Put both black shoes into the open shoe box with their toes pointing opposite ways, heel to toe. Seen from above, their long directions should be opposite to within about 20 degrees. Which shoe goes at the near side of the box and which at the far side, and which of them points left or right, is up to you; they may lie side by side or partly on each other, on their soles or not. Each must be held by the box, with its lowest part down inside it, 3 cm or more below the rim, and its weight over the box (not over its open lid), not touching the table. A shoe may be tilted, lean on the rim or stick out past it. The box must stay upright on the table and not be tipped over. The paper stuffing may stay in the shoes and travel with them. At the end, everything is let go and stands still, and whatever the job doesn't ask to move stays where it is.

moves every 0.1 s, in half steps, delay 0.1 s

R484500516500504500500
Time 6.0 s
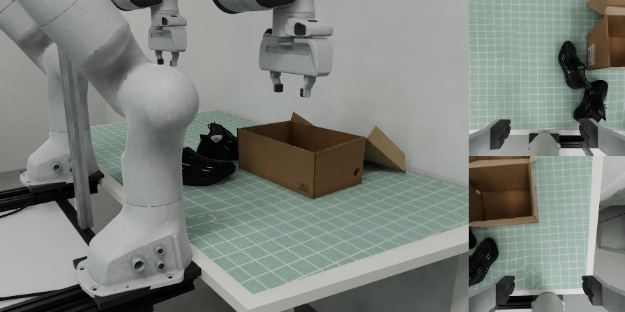C518 R532544492500600498555498416077e435461430 L446540618500600498558499419079e350458553

R467500531499508502500
R445500552499512502500
R428500567499514504500
R428500562499514504500
R425498560501514506500
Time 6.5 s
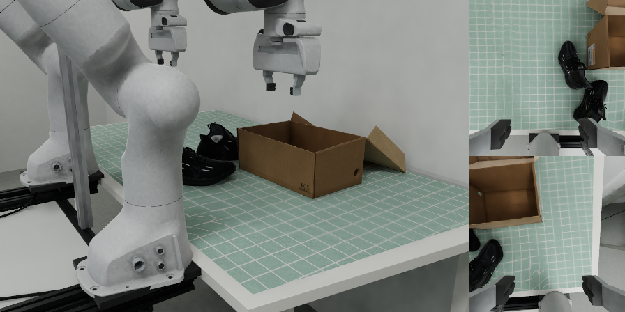C518 R525544500499600497550497414077e434461430 L446540618500600498558499419078e350458553

R423496559501514506500
R418496563501514506500
R436494544499512504500
R435496545499512504500
R433498549501512506500
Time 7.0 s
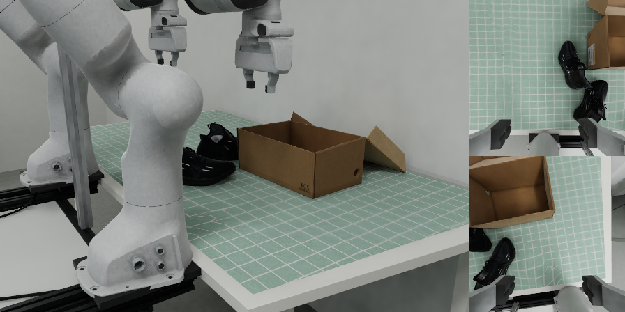C518 R514545511498600496544498410077e434461430 L446540618500600498558499419078e350458553

R423500559501514506500
R420512564501514506500
R420524567499514504500
R424534565498514506500
R430550566500514507500
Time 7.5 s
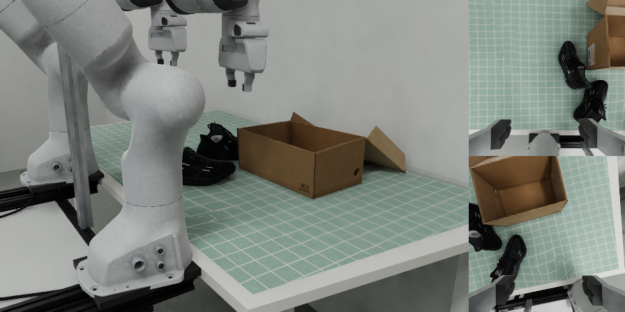C518 R501546521498600497538498407077e434461430 L446540618500600498558499419078e350458553

R435562567499514509500
R439572568499514509500
R457560548499510509500
R456562547499510509500
R455564549499510509500
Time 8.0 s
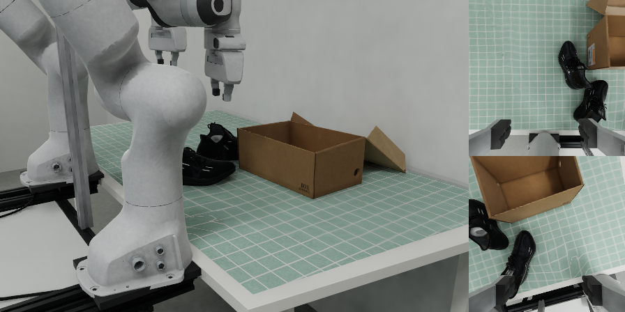C518 R492553530497600498533499406077e437459435 L446540618500600498558499419078e350458553

R444572556499512509500
R454558546500510507500
R451562547499510509500
R449564550499510509500
R443570558499512509500
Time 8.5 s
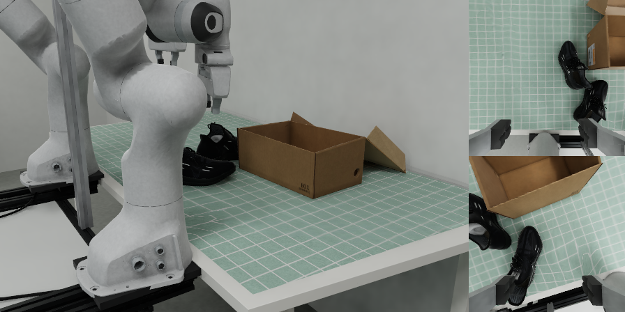C518 R484563538496600498528499404077e443457443 L446540618500600498558499419078e350458553

R453556548499510509500
R448558552498510511500
R449558553498512511500
R447558556499512509500
R453554550499510509500
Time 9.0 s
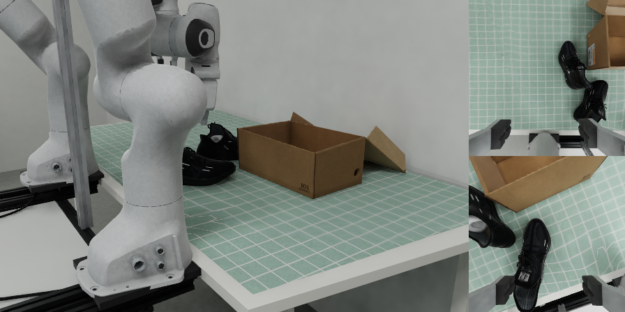C518 R476572545494600499522500403077e449455452 L446540618500600498558499419078e350458553

R461550543497508508500
R472546537497508505500
R479540531498506503500
R481536528498506503500
R484530523498504503500
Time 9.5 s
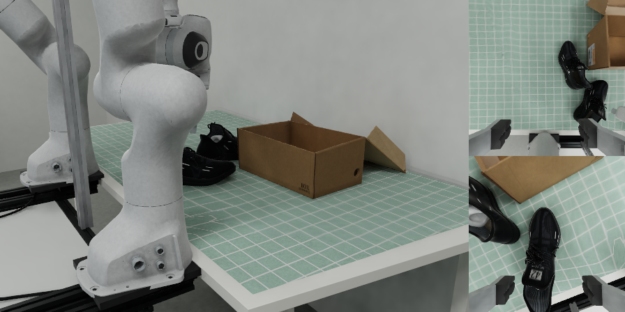C518 R470578551492600500519501402077e456455460 L446540618500600498558499419078e350458553

R488528521498504503500
R488526521
R489526519498504503500
R488526518498504503500
R491524516
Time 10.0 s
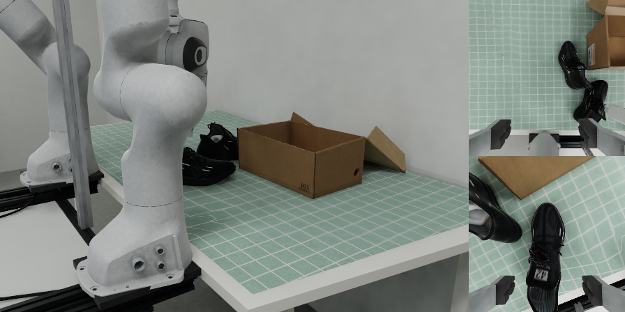C518 R467581553491600500517501401077e459456463 L446540618500600498558499419078e350458553

R494520513
R498516511
R499514509
R499512509
R497512508
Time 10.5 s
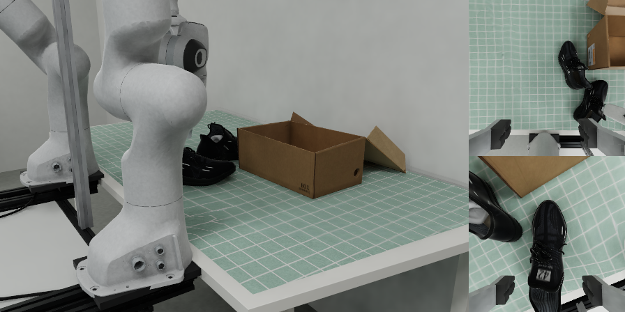C518 R467582554491600500516501401077e461456465 L446540618500600498558499419078e350458553

R497512508
R498510506
R501506503
hold
hold
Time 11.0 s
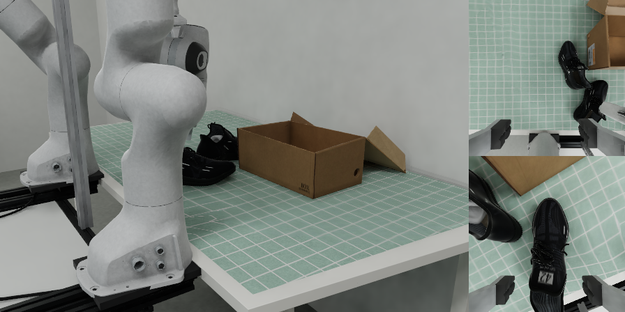C518 R467583555489599499516500401077e462457467 L446540618500600498558499419078e350458553

hold
R499496497
R499496497
R499496497
R499496497
R502496497
R502496497
R502496497
R502496497
R502496497
R502496497
R502496497
R501498496
R501498496
R501500496
R499502494
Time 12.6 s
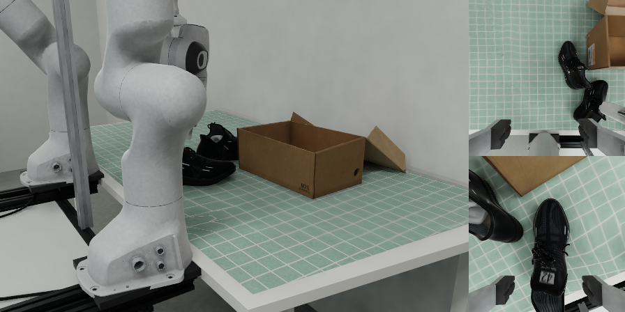C518 R467583555490599499516501401077e462457467 L446540618500600498558499419078e350458553

R499502494
R499502494
R498502496
hold
hold
hold
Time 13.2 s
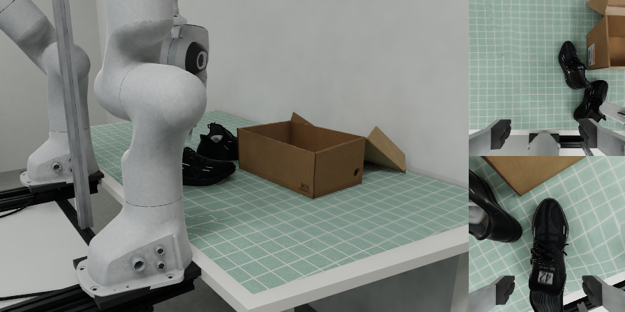C518 R467583555490599499516500401077e462456467 L446540618500600498558499419078e350458553

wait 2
R500508500
R500516500498498499500
R493536500
R484554501
R476566503
R467574506500502507500
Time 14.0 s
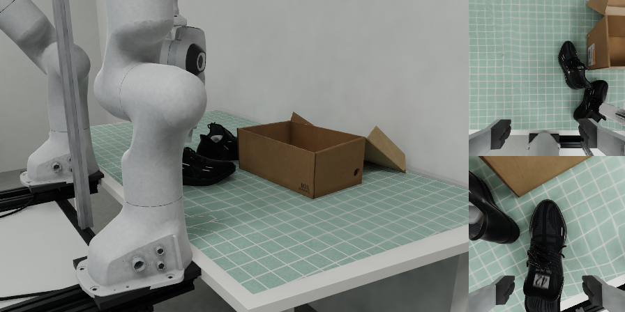C518 R467585553494600498517499402077e463457468 L446540618500600498558499419078e350458553

R467572509500502510500
R472564512500502510500
R479554513500502510500
R484544513500502510500
R487534513499502509500
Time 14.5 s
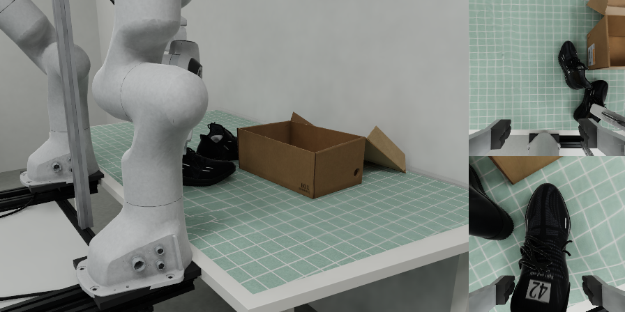C518 R463594552493600498517499402077e468459474 L446540618500600498558499419078e350458553

R488526514500502507500
R490520515500502507500
R491518516501502506500
R491518516503502507500
R491518516503502507500
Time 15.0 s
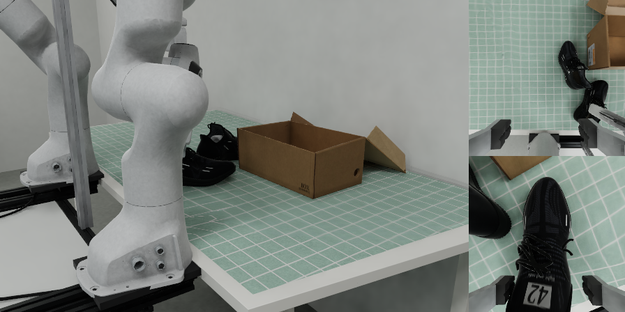C518 R462595552493600498517499401077e470459475 L446540618500600498558499419078e350458553

R491518513500502507500
R493516510498502506500
R496512509499500504460
R499504509501500503460
R499500504499500502460
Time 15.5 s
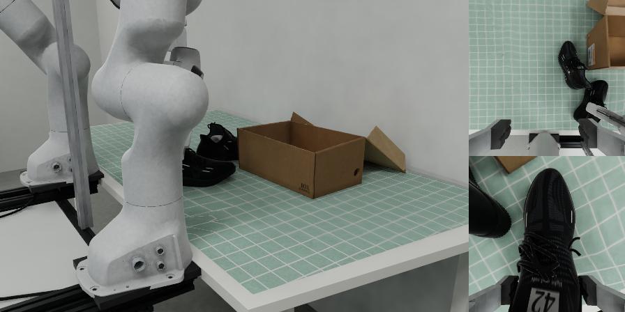C518 R461597553491600498516500401068e472461478 L446540618500600498558499419078e350458553

R499500504500498500460
R499500504500498500460
R499500504
R499500504
R499500504
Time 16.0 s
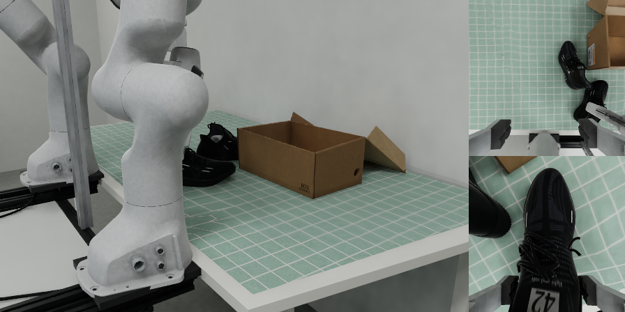C518 R461597553491600498516500401068e472460477 L446540618500600498558499419078e350458553

R499500504
R499486504
R499472504
R499442504
R499414504
R502412501
R507392493503502495490
R510382485503506495490
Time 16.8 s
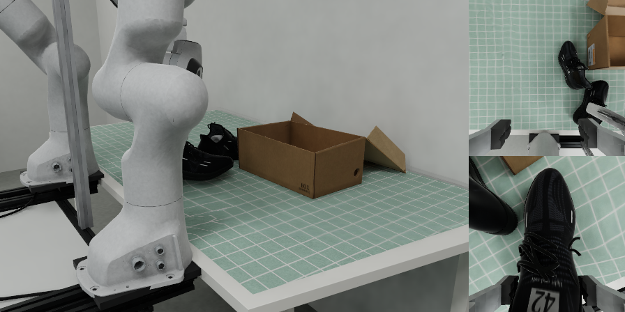C518 R460590556487599498514500401068e468459473 L446540618500600498558499419078e350458553

R510372482503508495490
R508394481503506492490
R516394484505512493490
R523396487505518496490
R531392490504524498490
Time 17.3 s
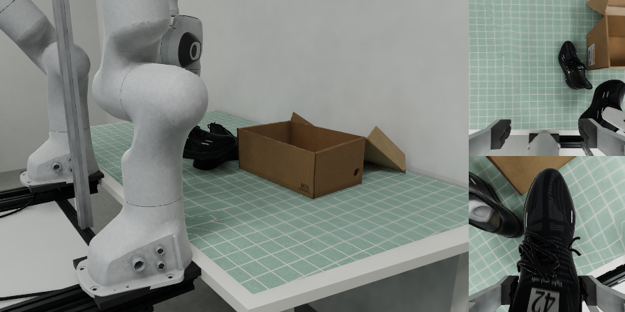C518 R463575556489599499506500400068e457456462 L446540618500600498558499419078e350458553

R527410489504520498490
R539416493504522498490
R549422495506524499490
R563422500506528499490
R550434498504522501490
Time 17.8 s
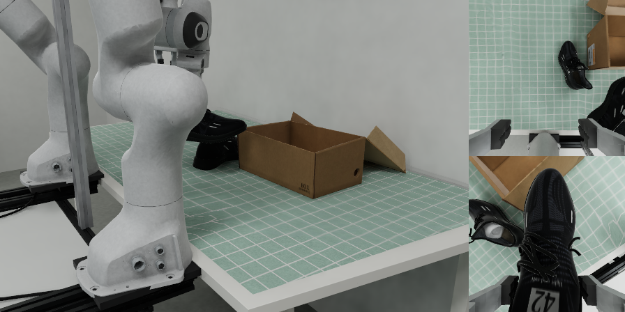C518 R470565558490599502495502400068e453455456 L446540618500600498558499419078e350458553

R553438500504522501490
R558440501503524499490
R568440503504528498490
R553448500504522498490
R559456502502522497490
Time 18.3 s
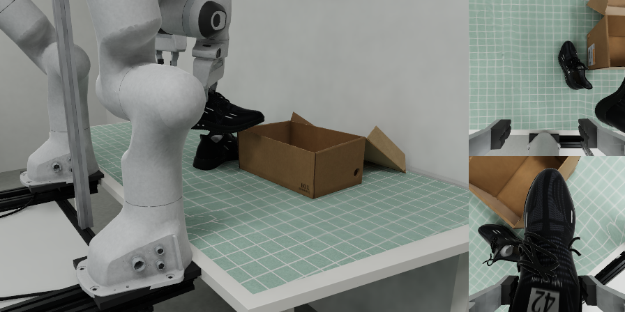C518 R483558561490599506479504402068e454455456 L446540618500600498558499419078e350458553

R564464505502524497490
R575468510501528498490
R561474510501520498490
R566480516500520500490 L511510498500498500500
R570486521501522498490 L522520493499496502500
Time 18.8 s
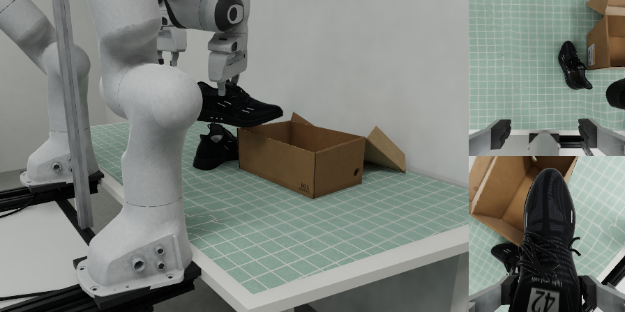C518 R498554562493599510463506407068e457455458 L446540618500600498558499419078e351458553

R580486525503526499490 L533530491499494502500
R562486523503520499490 L531532490499494502500
R565486525503522499490 L546544486496492502500
R568484527504524498490 L558552482495492504500
R579482530504526498490 L571560478495490504500
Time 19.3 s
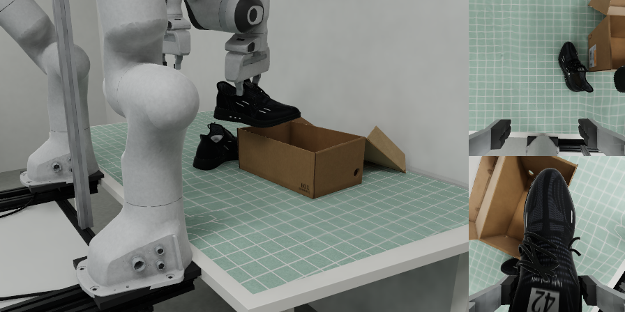C518 R510555565495599511450507414068e464456462 L449543617499600500560500420078e354457555

R561482525504520498490 L561550481495492504500
R565482525506520499490 L568554481493490503500
R568480527504522498490 L574558480493490503500
R579478530505526496490 L582566479493488503500
R562476526504520498490 L571556481493490503500
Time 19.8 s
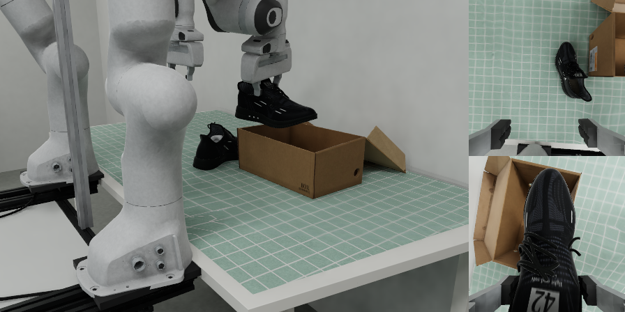C518 R524555568498599513437509423068e473457466 L458552614498600499563501422078e364453561

R567478526504520498490 L574560480492490504500
R570480529504522498490 L577564480493490503500
R581478531505526496490 L582568479493490503500
R561476527505520496490 L570558480493490503500
R555478526505520496490 L572560479493490503500
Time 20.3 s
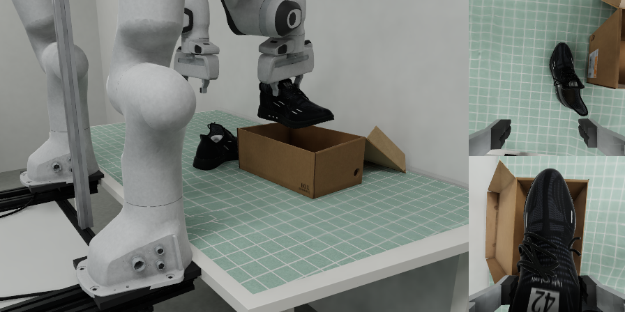C518 R539556571501599514425510434068e482460470 L469562611496600498566501425078e378451568

R546480524505520496490 L577560480492490502500
R542478524505520496490 L578560478492490502500
R534476521505518496490 L572556479493490503500
R519472518504510498490 L564552481493490503500
R506470516504504498490 L555546484494490501500
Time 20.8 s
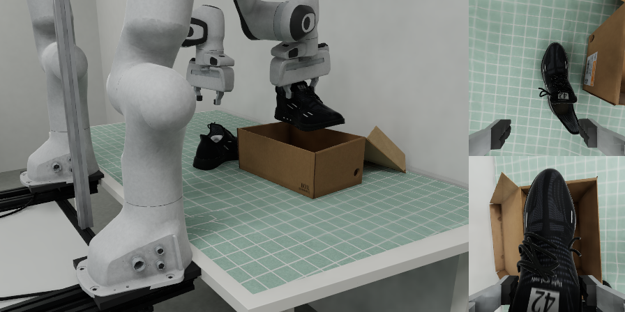C518 R549559573504599515417511446068e489463473 L481571608494600496569501427078e392452575

R497466515 L548538487494490501500
R492464512 L540532488497492501500
R492462512e473490501 L534528489497492501500
R490462510e470490501 L531524490497494501500
R490464508 L528524490497494501500
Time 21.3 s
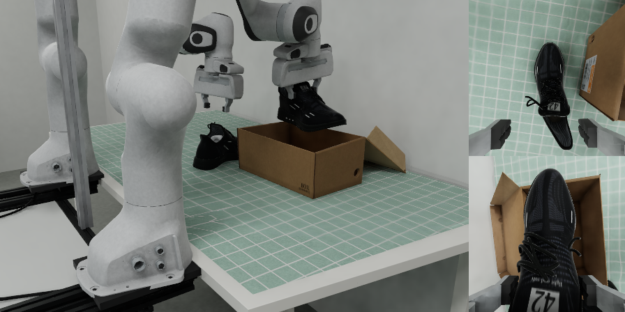C518 R550558575504599515416512446068e489463474 L486575606494600494571500429078e399454579

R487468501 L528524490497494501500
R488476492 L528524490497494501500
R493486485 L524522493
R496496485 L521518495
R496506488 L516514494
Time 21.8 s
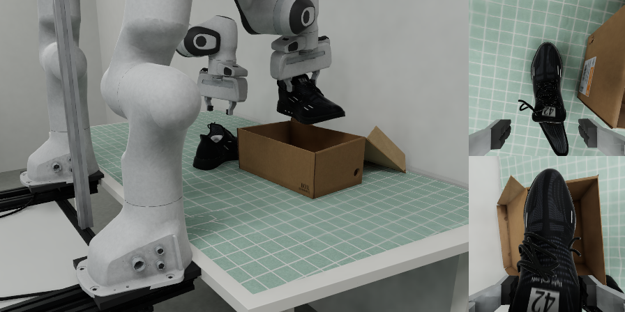C518 R549553576505599516416513447068e487462474 L489578606493600493572500430078e402455580

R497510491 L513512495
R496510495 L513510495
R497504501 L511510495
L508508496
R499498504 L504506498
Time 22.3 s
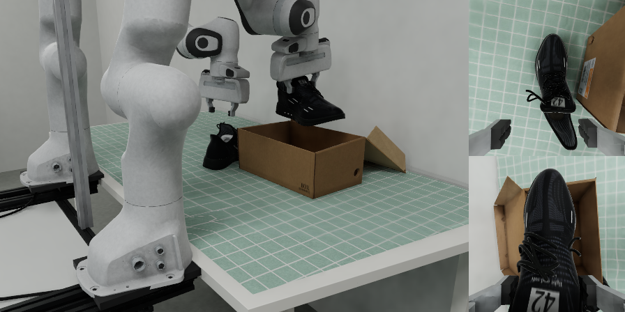C518 R549555575504599515417512446068e486462474 L490579605493600493573500431078e404455581

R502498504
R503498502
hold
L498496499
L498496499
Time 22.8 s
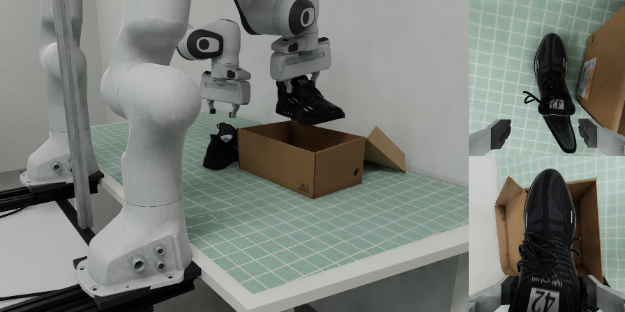C518 R549554575505599516417513446068e486462473 L490580605493600493573500432078e405456581

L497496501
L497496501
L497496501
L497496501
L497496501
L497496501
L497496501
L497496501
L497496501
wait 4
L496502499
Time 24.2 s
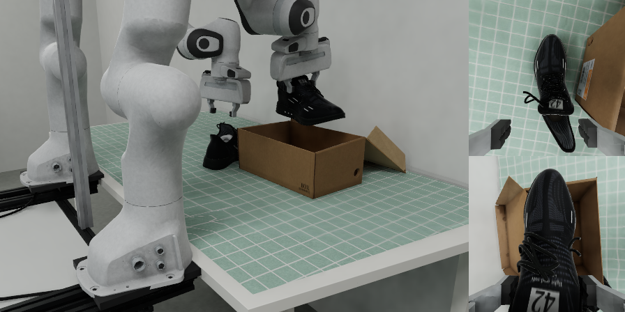C518 R549554575505599516417513446068e487462474 L491579605494600493573500432078e405456581

L496502499
R503522502 L496502499
R504542505497502501490 L496502499
R504570505 L496502499
R505594506
R509592508
R510598510 L515502506
R512600511e530534552 L532504510
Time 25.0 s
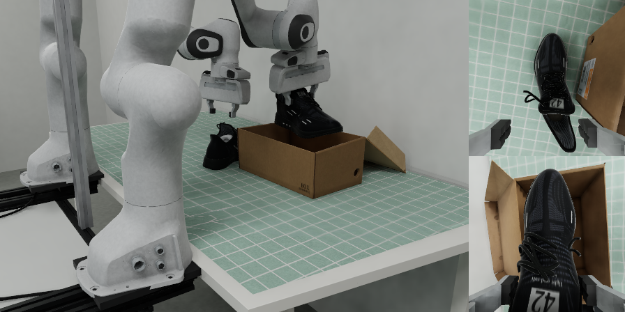C518 R548566574503599516417512446068e489465477 L490579605494600493573500432078e405456581

R512578511e518528548 L535504509
R511578512 L550508512500502500500
R508576517 L562514516
R509574518 L556524514
R511576515 L545530512
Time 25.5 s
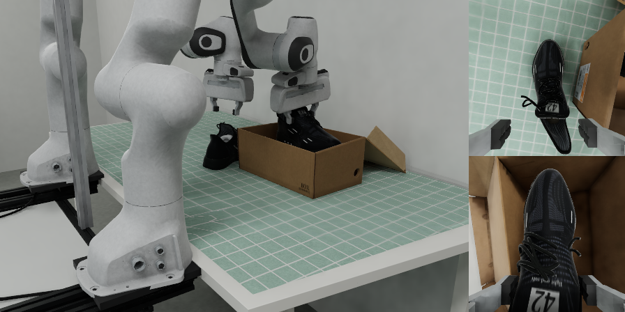C518 R549578575505599515417512446068e492468482 L494578606495600493573499432078e406456582

R513570513e513534548 L533536508
R513562513e505532549 L524538507
R509552516 L518550502
R505542518 L512562496
R504536519 L509570494
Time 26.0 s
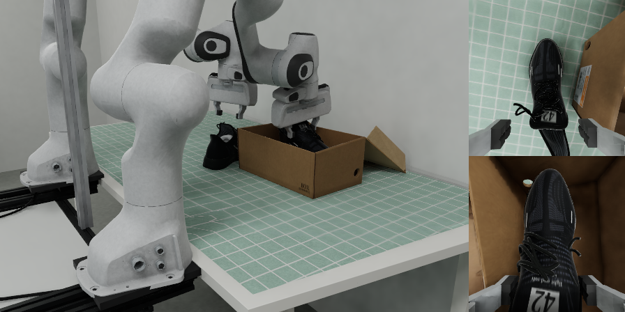C518 R550588575505599515416512447068e494472488 L496582606494599491573499432078e410458584

R508532517 L503576488
R509530516e497522532 L501570488
R509526516e495520533 L501560488504504501500
R508522517 L503546492506504499500
R506518519 L505536496506502499500
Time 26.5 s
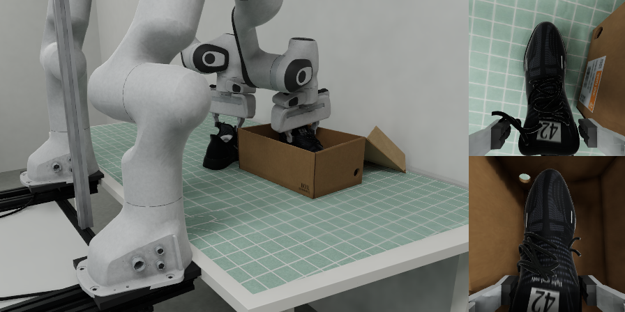C518 R550591574505599515416512447068e493473490 L494592604493599490573498431078e414460586

R506516519500498500514 L507528500507502500500
R508516517499498502511 L511522502507502500500
R510516514499498502511 L512520503507502500500
R505514511499498502505 L512518503507502500500
R499516504 L511518505507502500500
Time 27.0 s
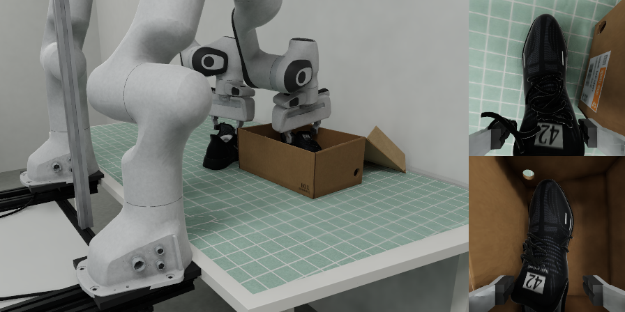C518 R551592577505599516417513446079e493475492 L494593603493599490572498431078e416461586

R496512499 L511518505507502500500
R493508495 L511518505
R493504495 L509514504
R495496497e491496503 L509508504
R499494497e490496500 L508502506
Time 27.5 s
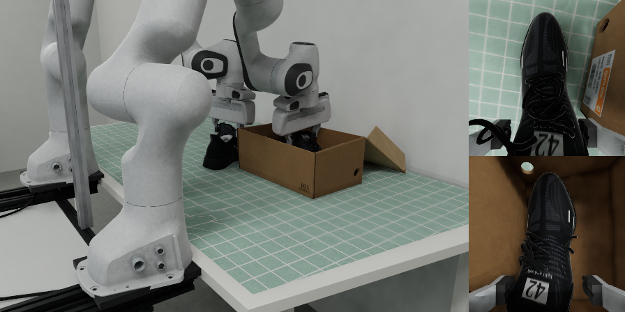C518 R551594577504599515417512446078e493476494 L494595603493599493572500431078e417462587

R499492497 L507498505
R499478497 L503496502
R501464496
R501434496
R499408494
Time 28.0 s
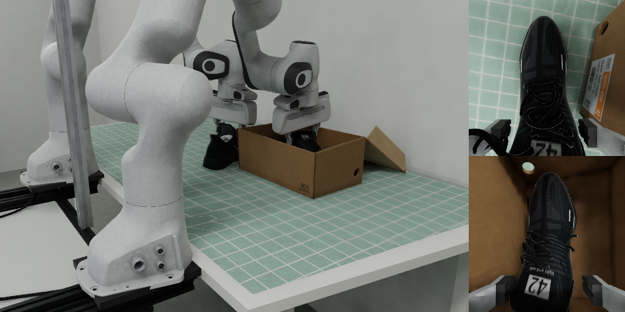C518 R551593578504599515417511446078e492475494 L496595604493600493572500431078e418462587

R496414492
R493406488 L497498498500500500460
R493406485e458460462 L497498498500500500460
R495404487e458462462 L497498498500500500460
R494402474497502498500 L497498498500500500460
